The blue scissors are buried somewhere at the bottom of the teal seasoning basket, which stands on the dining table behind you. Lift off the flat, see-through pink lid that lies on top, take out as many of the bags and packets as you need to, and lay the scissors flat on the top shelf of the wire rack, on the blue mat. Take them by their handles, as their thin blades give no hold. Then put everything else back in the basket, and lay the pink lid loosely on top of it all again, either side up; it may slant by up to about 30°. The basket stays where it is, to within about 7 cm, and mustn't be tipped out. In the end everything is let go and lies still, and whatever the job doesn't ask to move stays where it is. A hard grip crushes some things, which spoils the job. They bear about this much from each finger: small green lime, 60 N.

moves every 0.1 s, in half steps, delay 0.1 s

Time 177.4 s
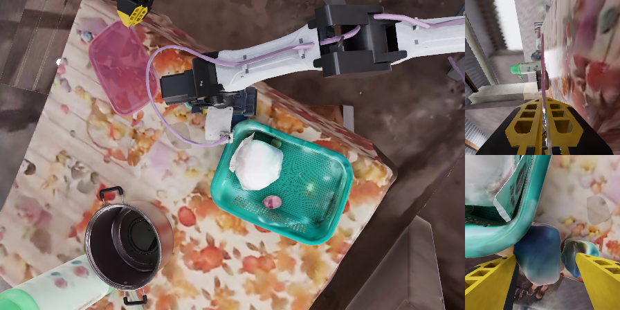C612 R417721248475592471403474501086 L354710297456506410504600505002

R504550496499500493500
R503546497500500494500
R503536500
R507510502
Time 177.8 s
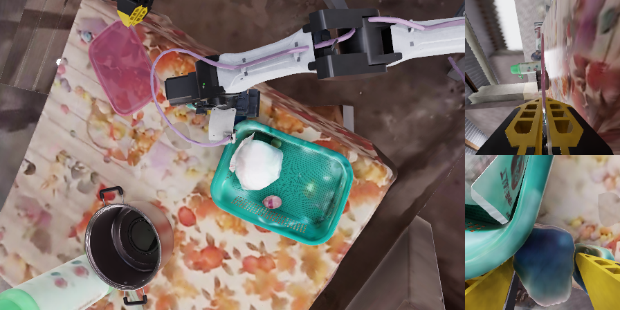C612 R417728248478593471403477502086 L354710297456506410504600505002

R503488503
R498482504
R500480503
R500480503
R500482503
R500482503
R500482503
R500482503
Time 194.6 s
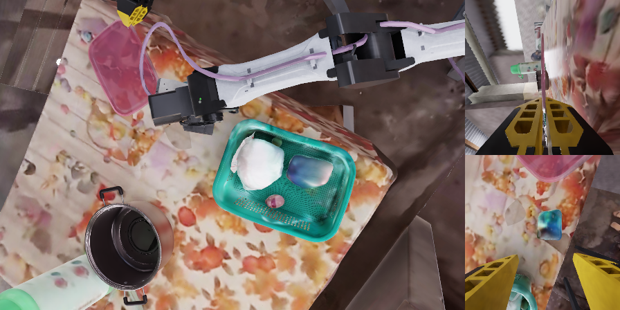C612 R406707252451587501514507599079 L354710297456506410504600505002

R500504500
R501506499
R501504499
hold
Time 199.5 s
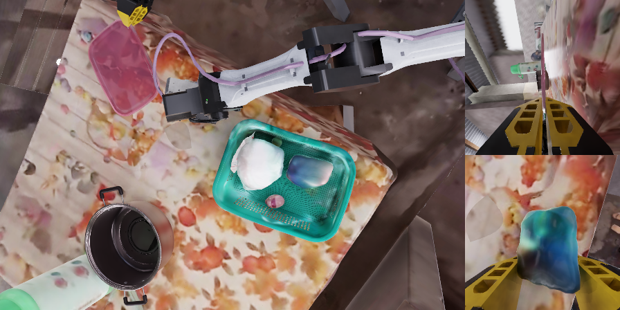C612 R398730256449586507517502598058 L354710297456506410504600505002

R525386477
R534348469498500510490
R548326452498500510490
R563328433498500510490
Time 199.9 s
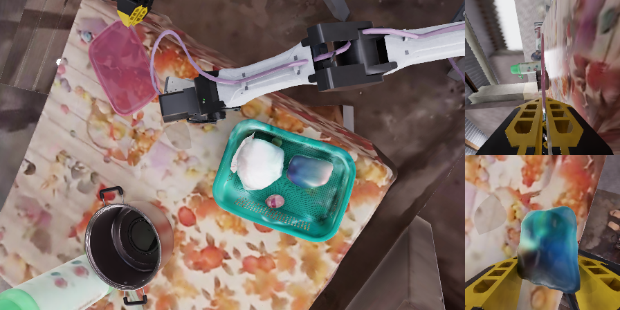C612 R401721255451587507518502598058 L354710297456506410504600505002

R586358413499500501490
R602386404499502493490
R613416401498502489490
R619428402498504489490
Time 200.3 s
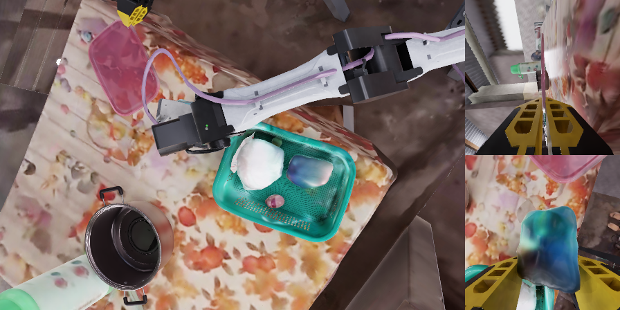C612 R412701240450586504515504599058 L354710297456506410504600505002

R624440402496506487490
R627452402495508488490
R634468404496508487490
R639480410497508484490
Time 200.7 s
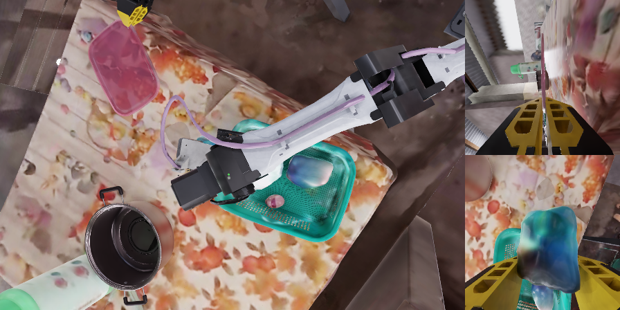C612 R429695222456590501514506599058 L354710297456506410504600505002

R640482420498510486490
R637484428498510486490
R625496445497510484490
R610508455497508481490
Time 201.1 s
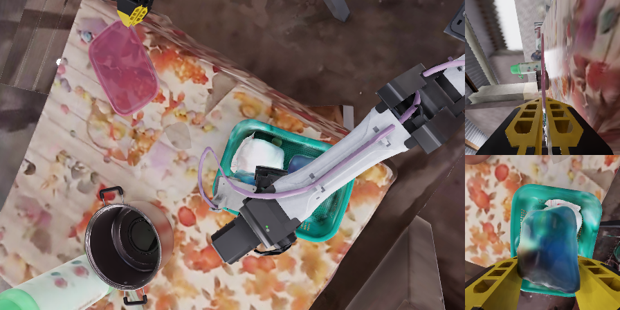C612 R450696205464593500514505599058 L354710297456506410504600505002

R584522471495506480490
R568532477493504480490
R549526486492504483490
R537518488492502485490
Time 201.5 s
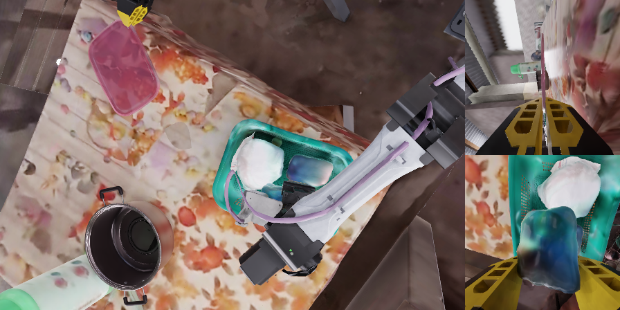C612 R461702200474597500516504599058 L354710297456506410504600505002

R523496487492502494490
R519492491495500497490
R517492495
R517492498
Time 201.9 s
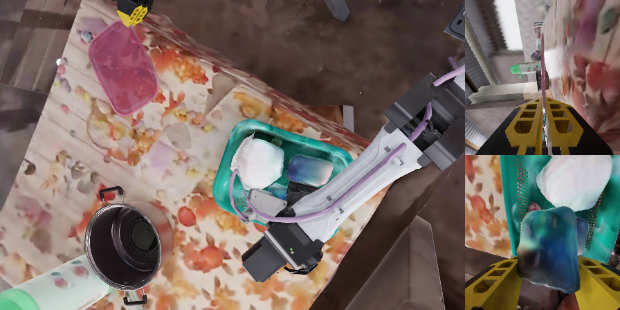C612 R463703199477597498518506598058 L354710297456506410504600505002

R517492498
R517492498
R514490498
R510486496
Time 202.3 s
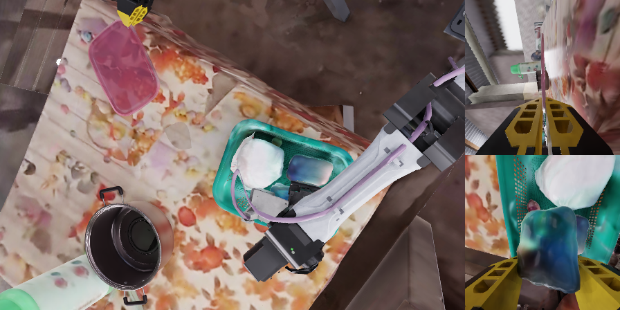C612 R464705199479598498518506598058 L354710297456506410504600505002

R506484497
R501488501
hold
R500504503
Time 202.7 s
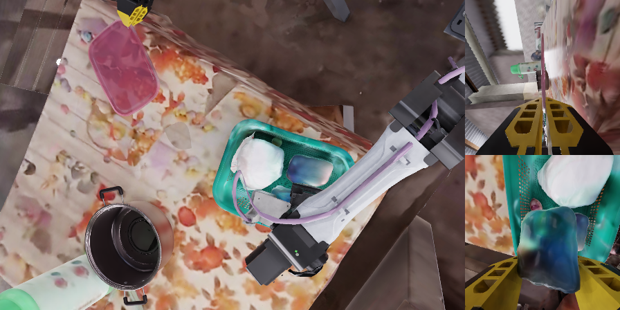C612 R465702198478597496517508598058 L354710297456506410504600505002

R500506503
R500506503
R499504501
R499504501
R499504501
R500504500
R500504500
R499504501
R499504501
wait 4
R499510499
R497516497
R496532496
R495550494
R495568494
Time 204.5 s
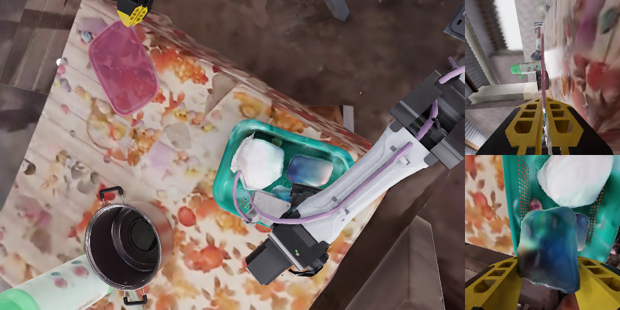C612 R465704198478597497517507598058 L354710297456506410504600505002

R492574491
R489570488
R488566487
R489558488
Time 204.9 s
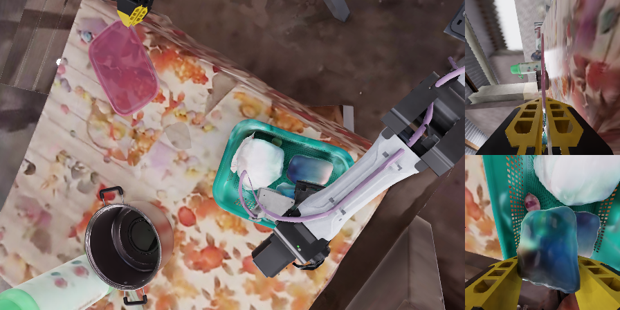C612 R465712198479598498517506598058 L354710297456506410504600505002

R491550490
R495544491
R496540493
R497536494
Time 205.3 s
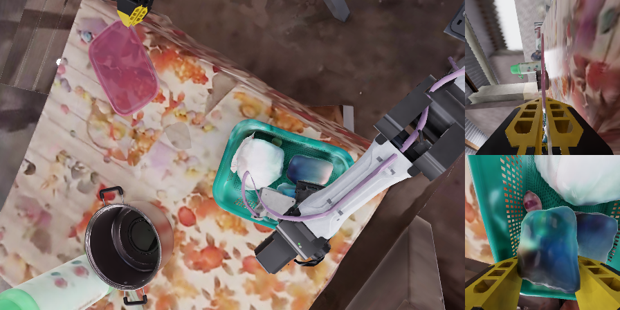C612 R464717197478597497517507598058 L354710297456506410504600505002

R499534496
R500528497
R503526500
R503522500
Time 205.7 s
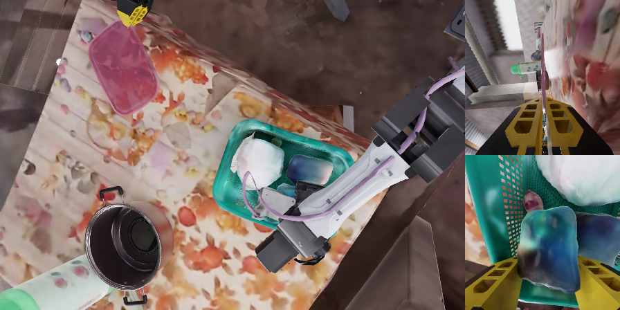C612 R463719196477597496517508598058 L354710297456506410504600505002

R503522500
R503522500
R503522500
R503520500
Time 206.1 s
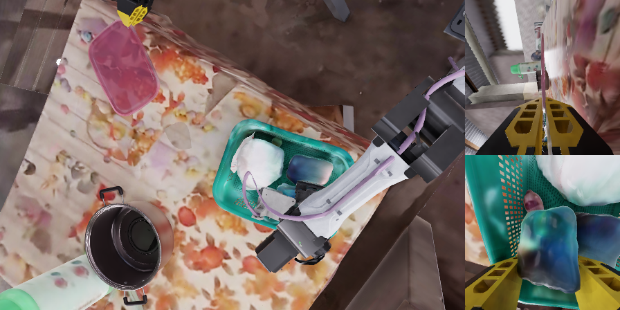C612 R463719196477597496517508598058 L354710297456506410504600505002

R503514500
R500504500
hold
hold
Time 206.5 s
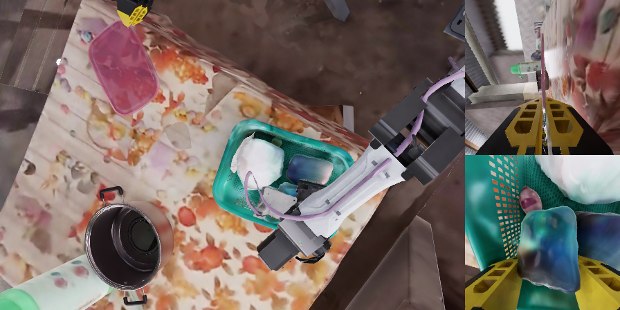C612 R463722197478598497517507598058 L354710297456506410504600505002

hold
R501500501500500500514
R503500503500500500512
R503500503500500500508
R503500503
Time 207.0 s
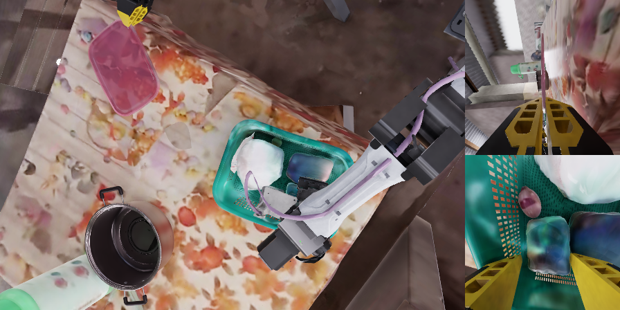C612 R464722197478598498518506598069 L354710297456506410504600505002

R503490500
R503482500
R506466500
R508452500
R515424502
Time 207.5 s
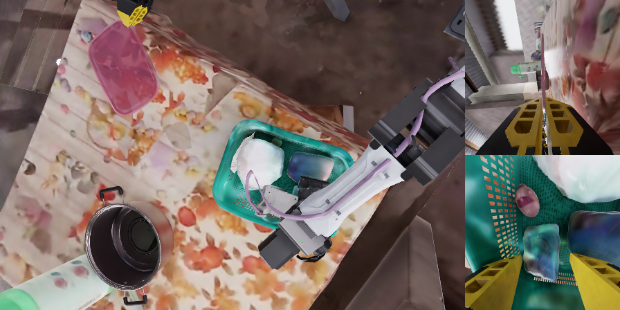C612 R464723197479598498518506598069 L354710297456506410504600505002

R518398502497500505500
R521360505498500515500
R521334508497500524500
R528308513494498532500
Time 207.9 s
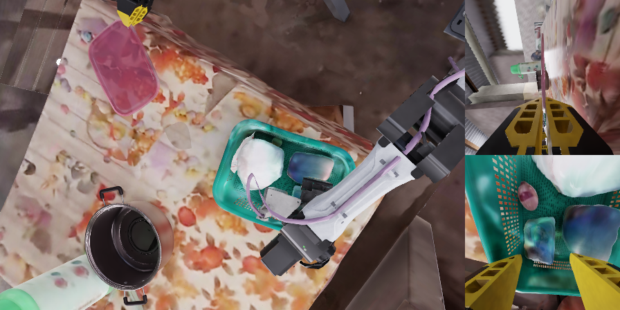C612 R468712197477597499516505599069 L354710297456506410504600505002

R530296519488496538500
R540294523478492538500
R547298525471488537500
R558310529466484534500
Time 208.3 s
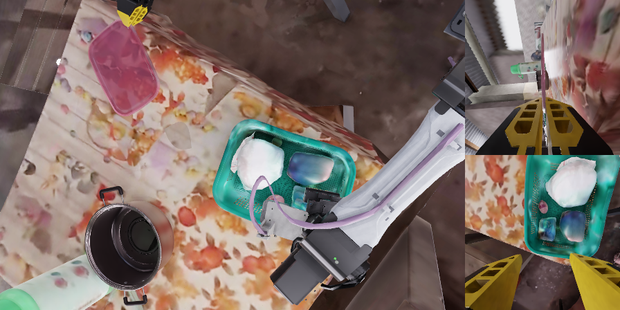C612 R473686197463592489512516598069 L354710297456506410504600505002

R561320526460478533500
R560344525461478532500
R557358522462476529500
R543390512468480524500
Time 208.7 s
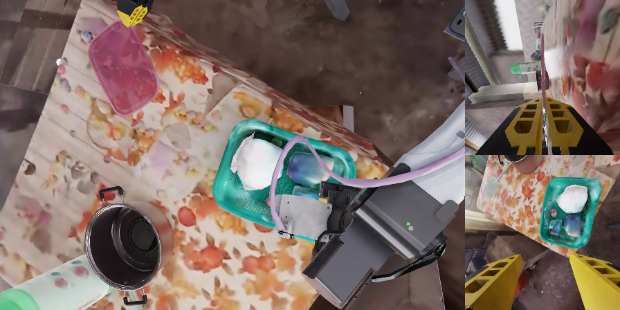C612 R483661203451582470500535594069 L354710297456506410504600505002

R532418506476482519500
R517450498485486513500
R510470493491490508500
R506478495493492507500
